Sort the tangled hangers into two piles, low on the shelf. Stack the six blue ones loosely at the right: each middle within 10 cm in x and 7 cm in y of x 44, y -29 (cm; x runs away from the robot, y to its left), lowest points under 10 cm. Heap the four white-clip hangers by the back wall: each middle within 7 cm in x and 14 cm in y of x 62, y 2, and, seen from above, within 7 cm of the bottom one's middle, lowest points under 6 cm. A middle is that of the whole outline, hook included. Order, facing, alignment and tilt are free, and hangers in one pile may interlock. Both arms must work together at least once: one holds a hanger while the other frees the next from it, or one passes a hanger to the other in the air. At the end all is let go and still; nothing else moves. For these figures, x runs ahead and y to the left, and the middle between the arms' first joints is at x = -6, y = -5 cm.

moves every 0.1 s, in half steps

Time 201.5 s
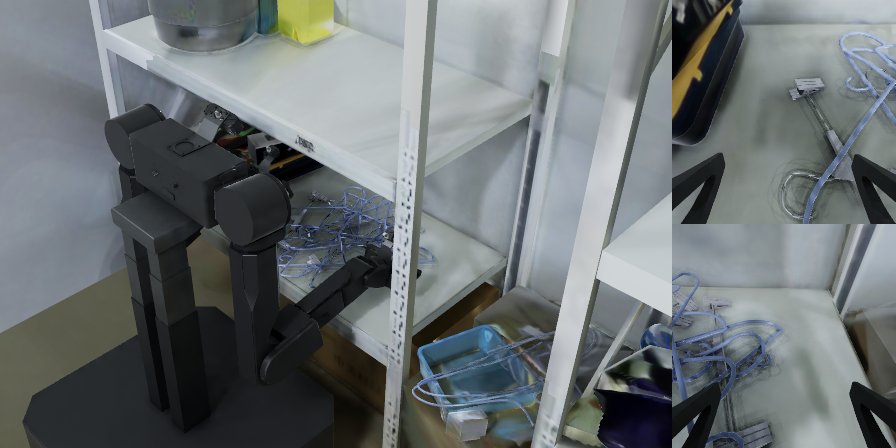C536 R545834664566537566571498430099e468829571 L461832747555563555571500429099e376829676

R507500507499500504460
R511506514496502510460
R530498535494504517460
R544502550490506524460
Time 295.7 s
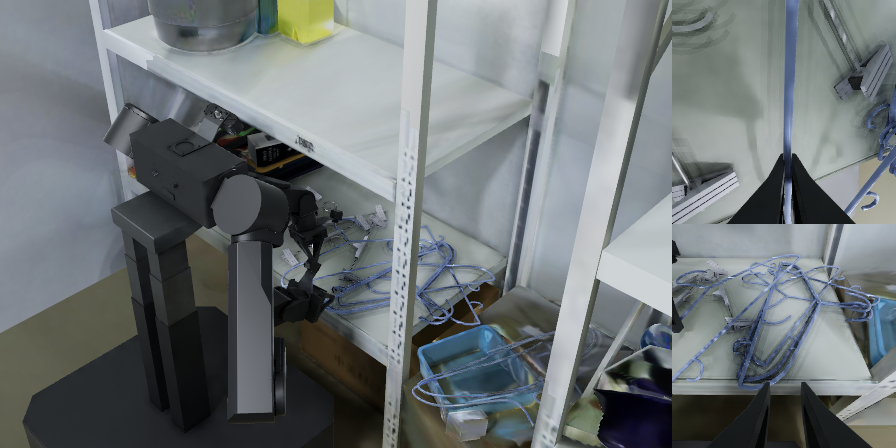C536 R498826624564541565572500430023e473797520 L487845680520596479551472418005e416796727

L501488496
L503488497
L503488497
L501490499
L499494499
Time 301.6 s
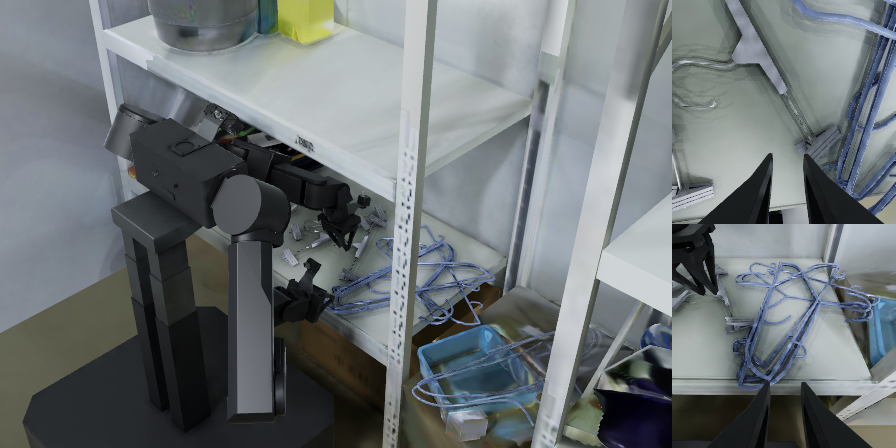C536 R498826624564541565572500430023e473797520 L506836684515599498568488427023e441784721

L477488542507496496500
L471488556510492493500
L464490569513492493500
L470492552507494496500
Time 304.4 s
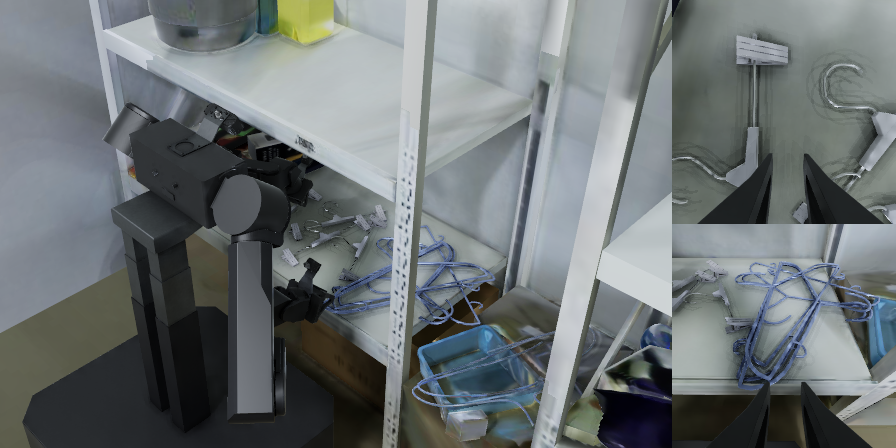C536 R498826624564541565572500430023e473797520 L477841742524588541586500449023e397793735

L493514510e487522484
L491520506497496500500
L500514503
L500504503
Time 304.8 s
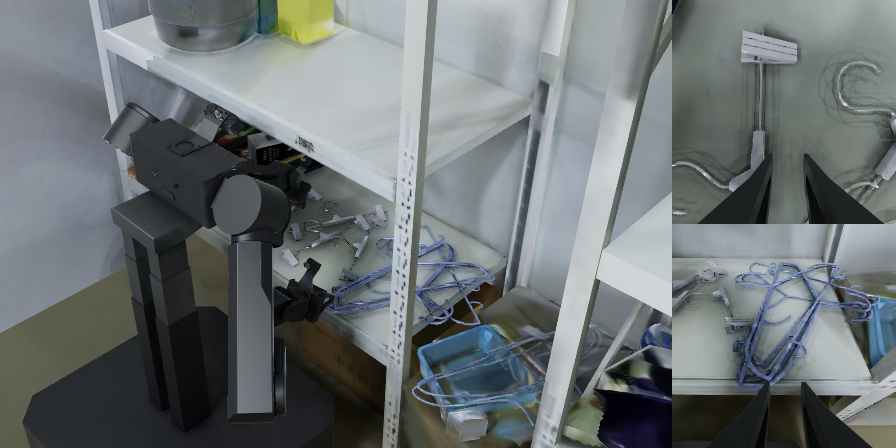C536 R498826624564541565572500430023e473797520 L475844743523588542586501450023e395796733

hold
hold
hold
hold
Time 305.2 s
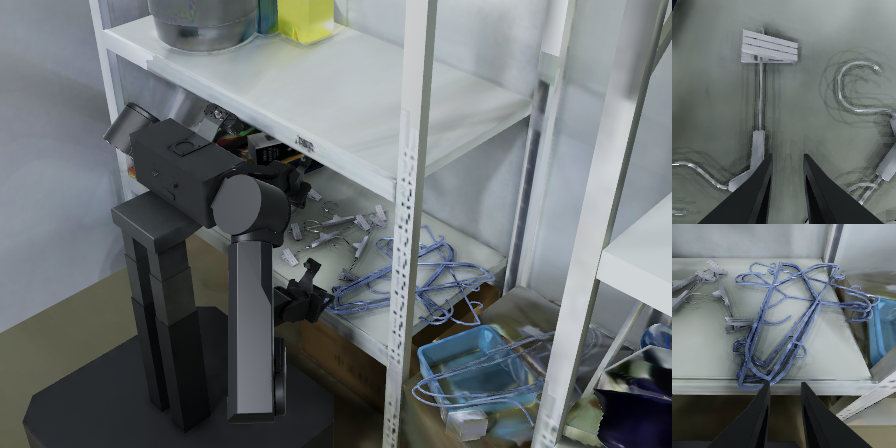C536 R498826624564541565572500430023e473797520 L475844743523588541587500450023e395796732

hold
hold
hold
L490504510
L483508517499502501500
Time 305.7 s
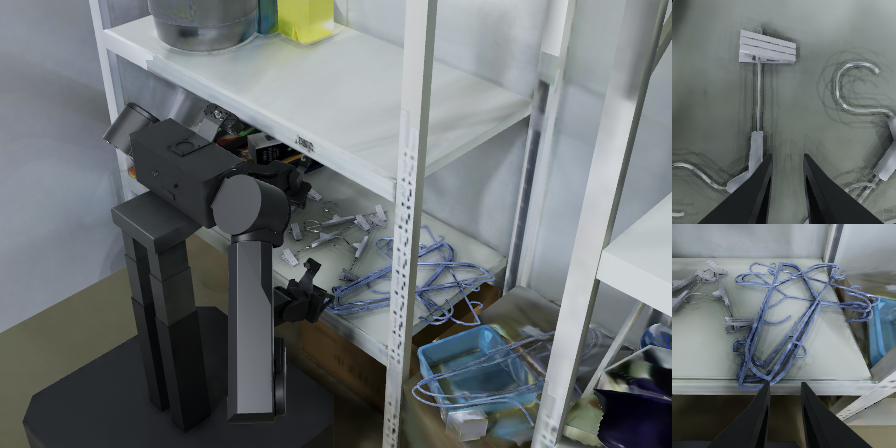C536 R498826624564541565572500430023e473797520 L475845743525588540586499449023e394796732

L476514524
L472516531501500501500
L474516525
L480514517
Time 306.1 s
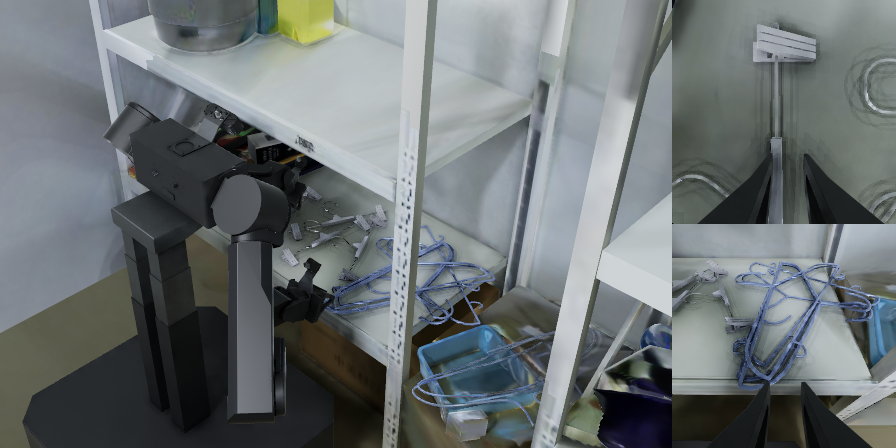C536 R498826624564541565572500430023e473797520 L472847746525589539585499448023e390797732

L490512513
L494514508
L494516506
L497518503
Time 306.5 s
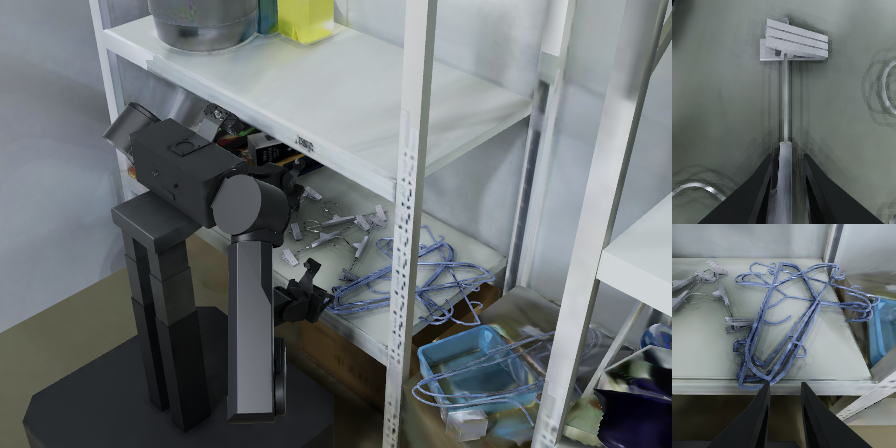C536 R498826624564541565572500430023e473797520 L471850747524588540586500448023e389798731

L497516503
L497512503
L500506500
hold
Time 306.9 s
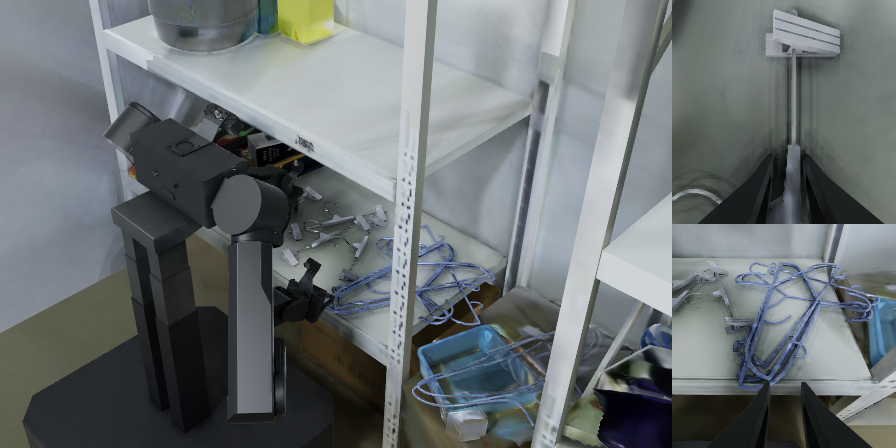C536 R498826624564541565572500430023e473797520 L470852748524589540586500449023e388799731

L504500499
L504500499
L504500499
hold
L503500500500502500477
L503500500500502500477
L497500503500500500490
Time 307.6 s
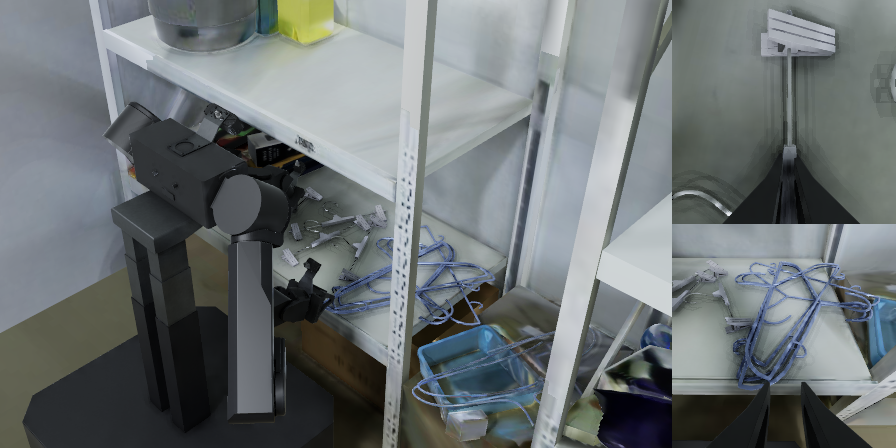C536 R498826624564541565572500430023e473797520 L471852747525589539585500448008e388799731

L497500503500500500494
L496500504500500500494
L497500503500500500494
L500484500
L503470500501504499494
L506440497503506497494
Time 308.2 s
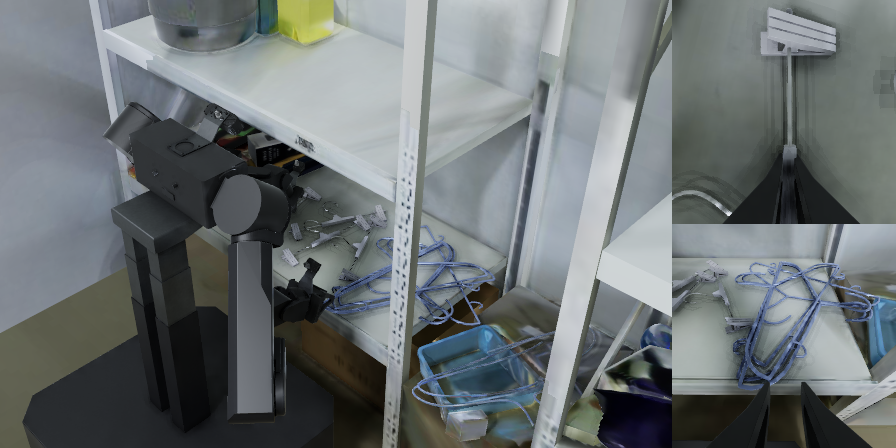C536 R498826624564541565572500430023e473797520 L469851747523590538586500449008e388798731

L506414500506504497494
L518410501506506494494
L520428497504508493494
L509462494504506496494
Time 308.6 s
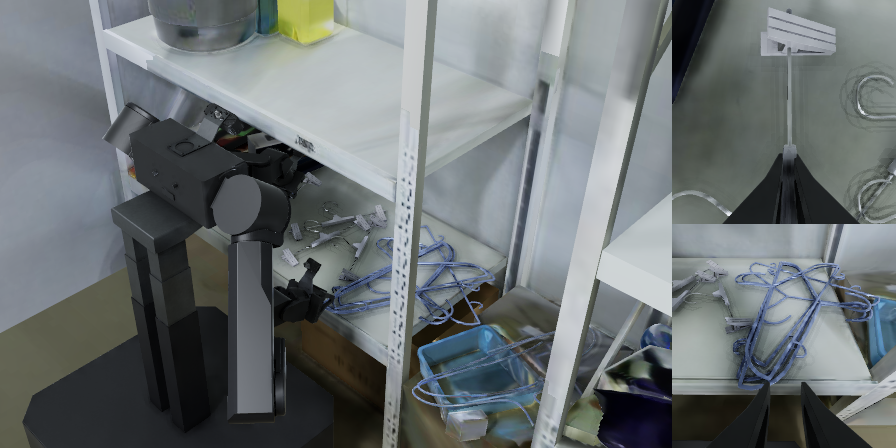C536 R498826624564541565572500430023e473797520 L470839748524589539586500448008e389791736

L503482494503506497494
L504486496
L504486496
L504486496
L504486496
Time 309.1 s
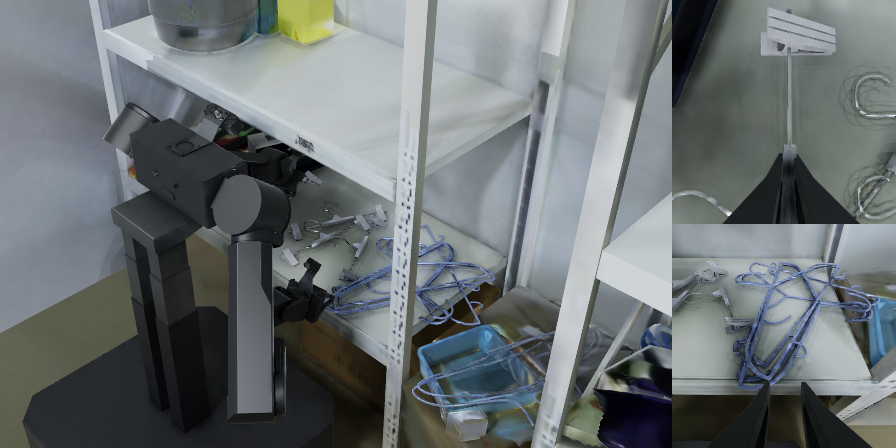C536 R498826624564541565572500430023e473797520 L470838748524589539585500448008e389791736

L503490497
L503494500
L503496500
hold
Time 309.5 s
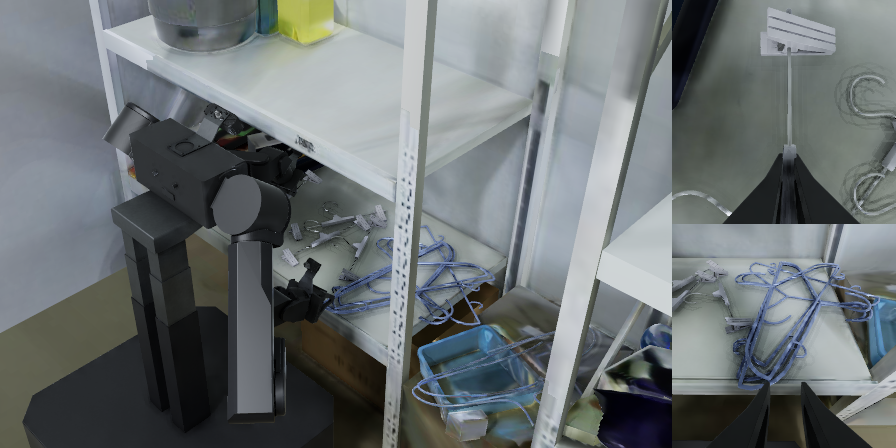C536 R498826624564541565572500430023e473797520 L471837747525589539585499447008e389790737

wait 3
L507500501501504501494
L513500501503508500494
L527500507507516501494
L538504510507524504494
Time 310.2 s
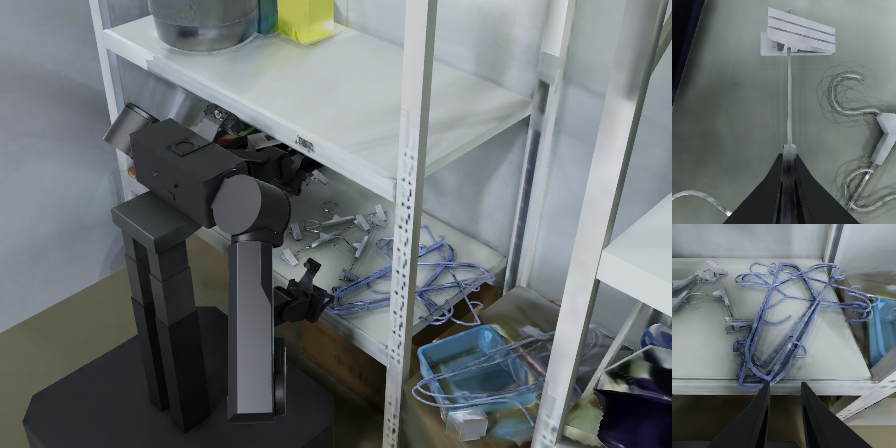C536 R498826624564541565572500430023e473797520 L475836747530587539578501437008e390789737

L548504517508528506494
L548508523511528506494
L551512520511530506494
L554512514508532506494
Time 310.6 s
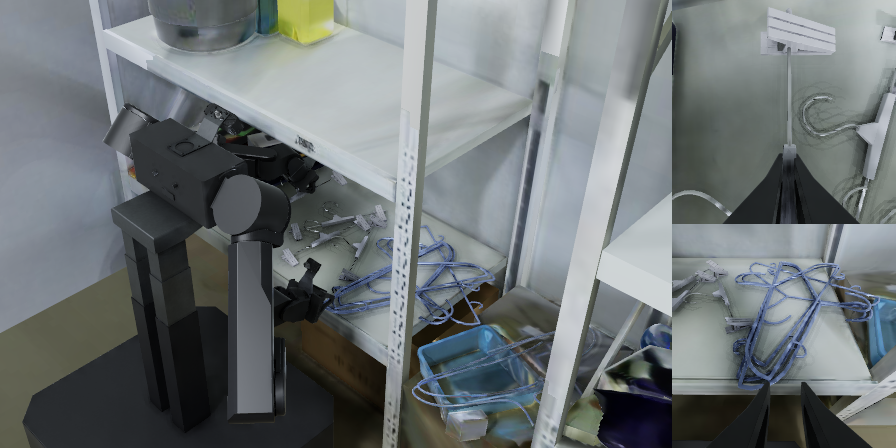C536 R498826624564541565572500430023e473797520 L485835749538585537558509419008e394785740

L552510519508530506494
L552508521510528507494
L552510521510528507494
L555510519511530506494e540488500
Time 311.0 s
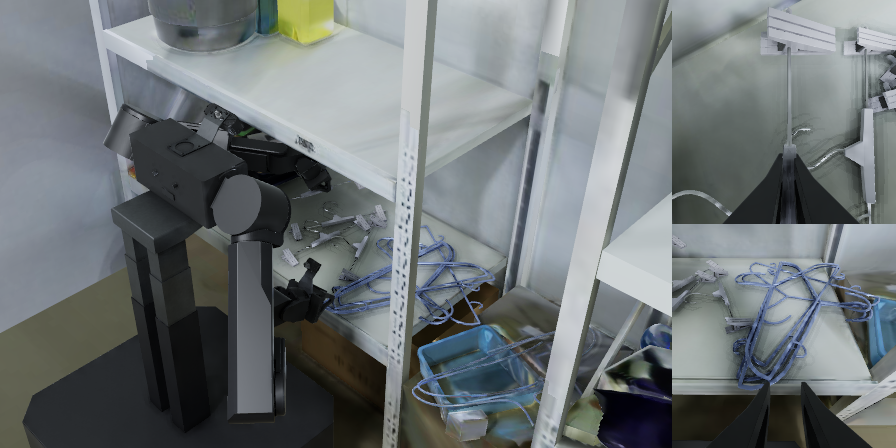C536 R498826624564541565572500430023e473797520 L497835750545583532535517408008e400781742

L552512521510530507494e541486499
L554512523508528506494
L555506530511528506494
L556506529511528506494
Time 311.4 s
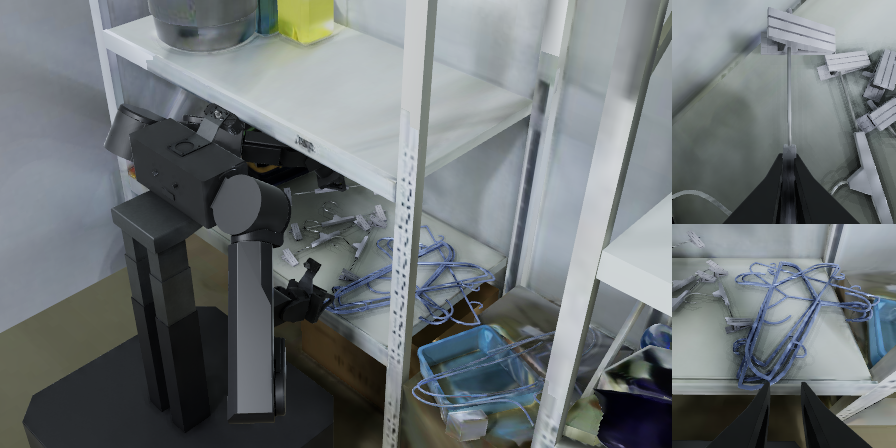C536 R498826624564541565572500430023e473797520 L508835752551582525509524403008e409776742

L555510527511528506494
L554510529511530506494
L552510530513528507494
L551508534513526507494
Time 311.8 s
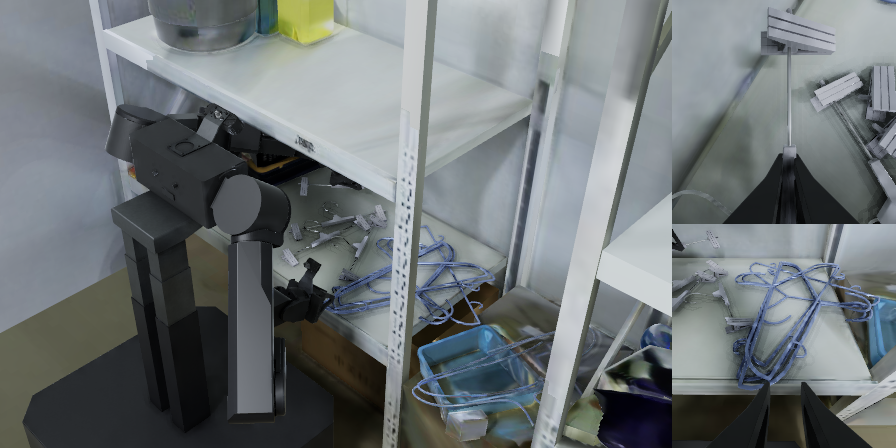C536 R498826624564541565572500430023e473797520 L520836753555582517482532407008e420770741

L545522528510520504494
L532534530510512504494
L511536523504504507494
L500534520503498506494
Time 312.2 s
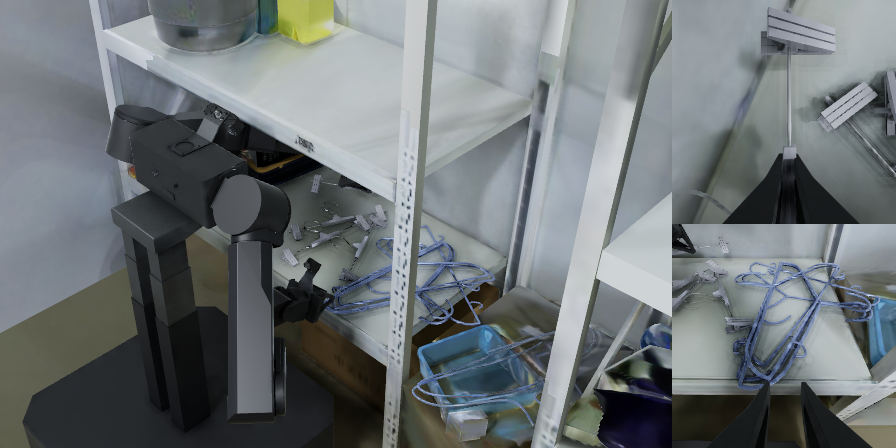C536 R498826624564541565572500430023e473797520 L526840756556582514471535411008e431767737

L500528517
L499530510
L500530503
L500530500
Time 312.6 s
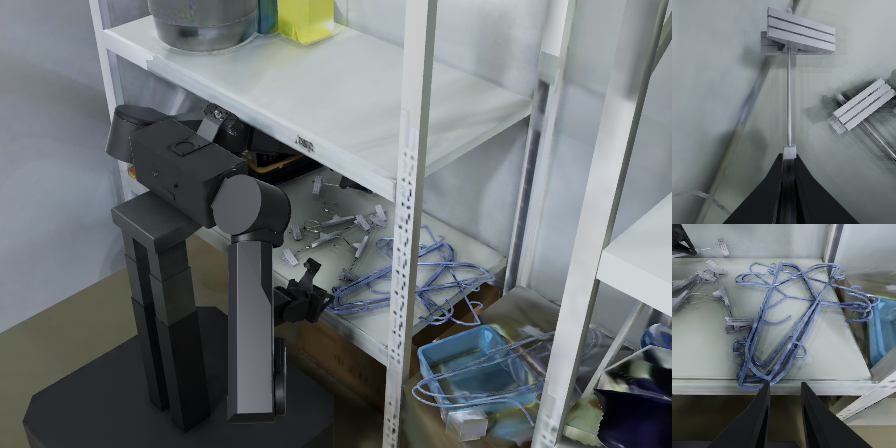C536 R498826624564541565572500430023e473797520 L527842758556581516471537412008e433767735

L499528501
L494530500
L493534499
L492538497
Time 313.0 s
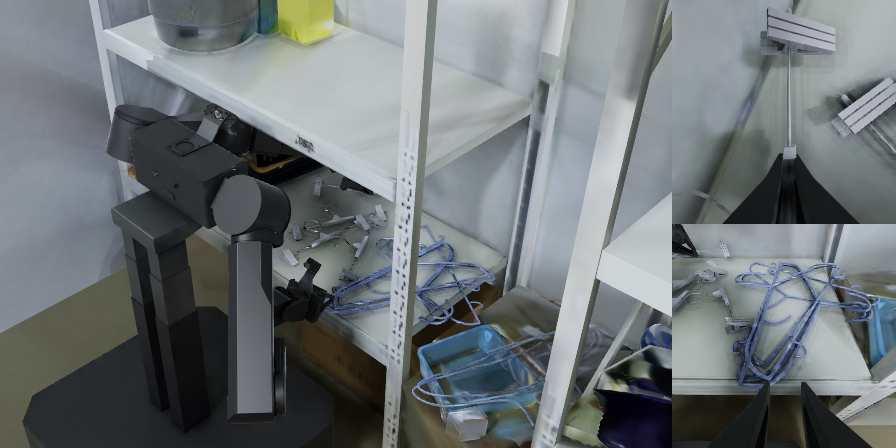C536 R498826624564541565572500430023e473797520 L527844758556581516472537412008e435767734

L493532496
L494524497
L496518499
L496518499
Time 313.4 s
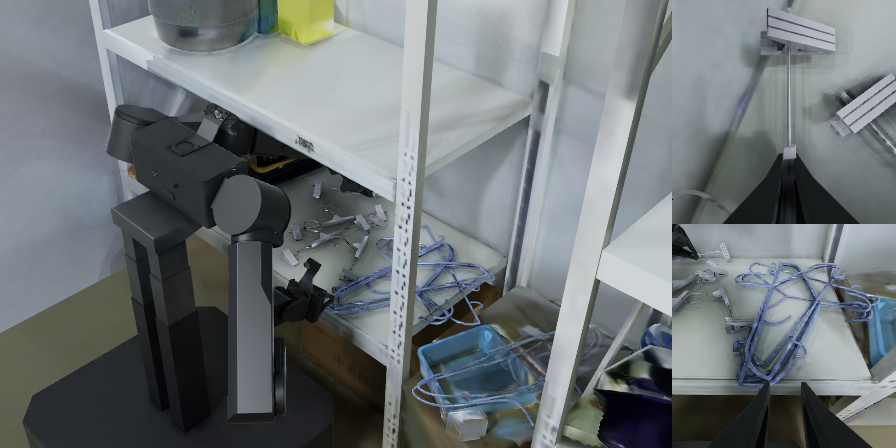C536 R498826624564541565572500430023e473797520 L527845758556581516472537411008e435768734

L494516497
L494516497
L496516496
L497510497
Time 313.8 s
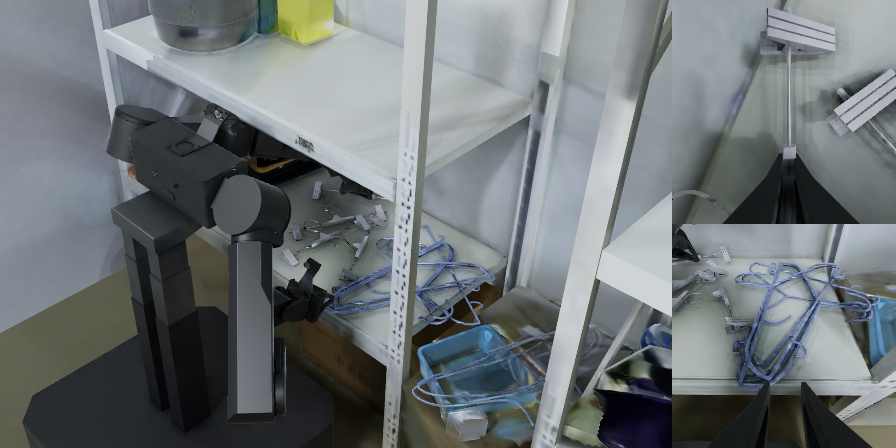C536 R498826624564541565572500430023e473797520 L527847758555582516472536411008e436769733

hold
hold
hold
L500500500500502500518
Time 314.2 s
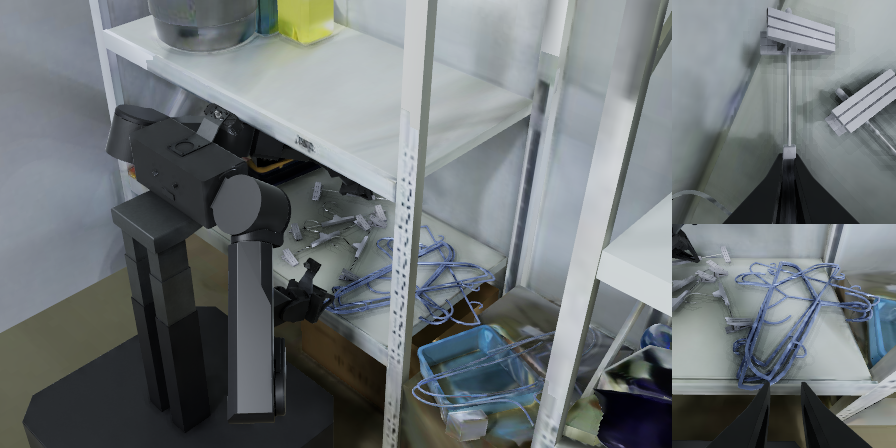C536 R498826624564541565572500430023e473797520 L527847757555582516471536411009e436769733

L500500500500502500518
L500500503500500500514
hold
hold
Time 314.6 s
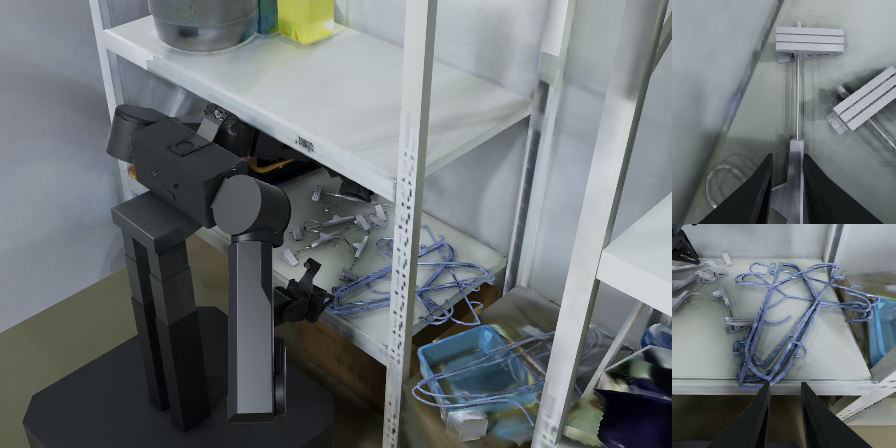C536 R498826624564541565572500430023e473797520 L526848758555582516471536411023e435769733

hold
hold
L499472493
L496446484
L500426469497504494500
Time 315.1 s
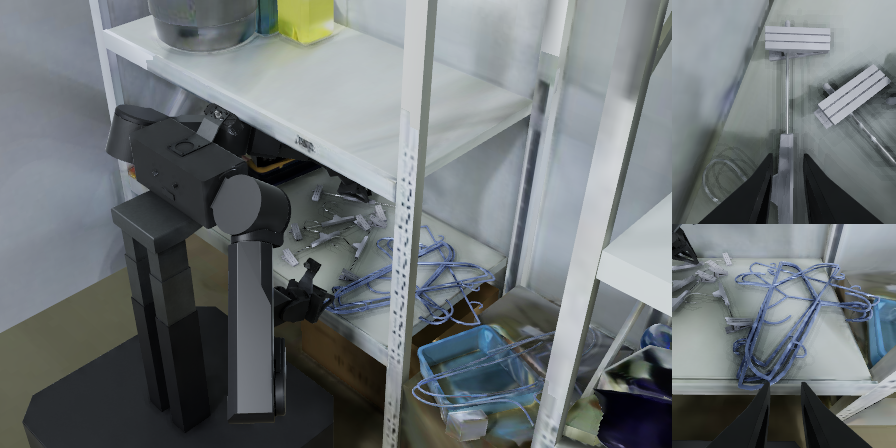C536 R498826624564541565572500430023e473797520 L524845755552584516471535411023e433768735

L504412476499504493500
L510436482499504493500
L513464484499504493500
L506486492
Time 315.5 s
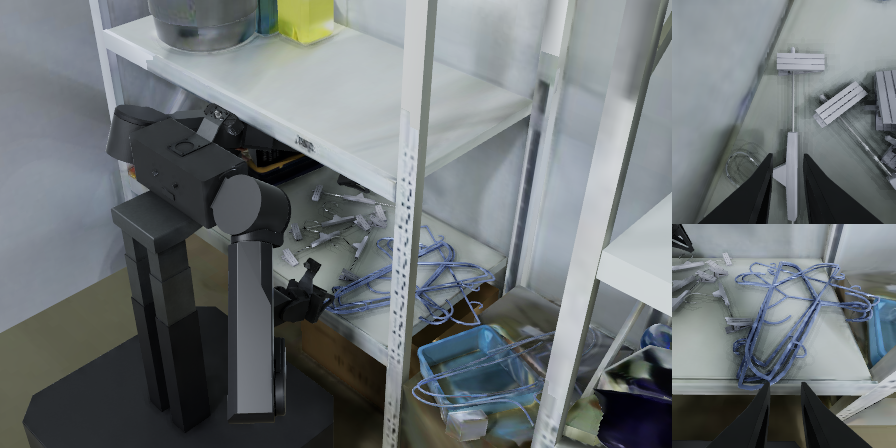C536 R498826624564541565572500430023e473797520 L525837754554583516470536412023e429766738

L504490493
L504490493
L503490494
L501492496
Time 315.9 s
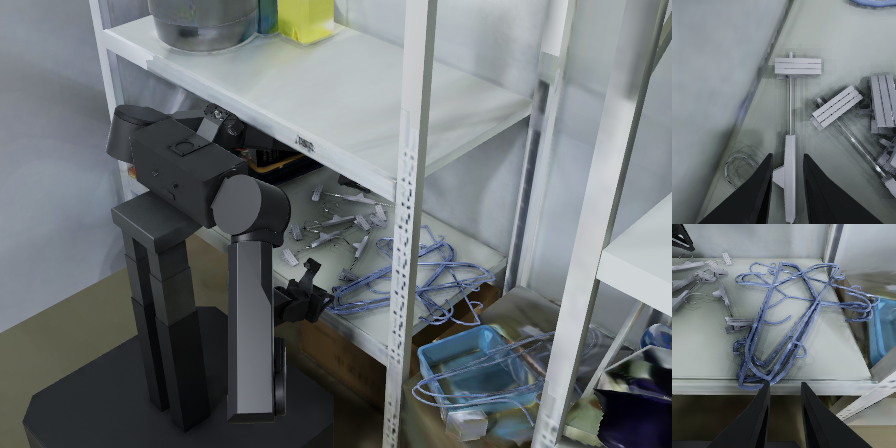C536 R498826624564541565572500430023e473797520 L525836752554583515470536411023e429766738

L500494500
L497498503
hold
hold
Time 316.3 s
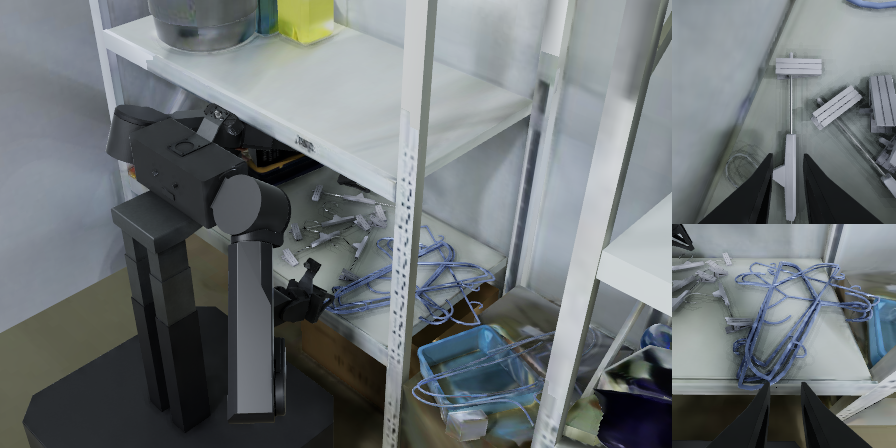C536 R498826624564541565572500430023e473797520 L525836753555583515470536411023e428766739

hold
hold
L494500494497496500500
L489500489496492501500
L473500473490484501500
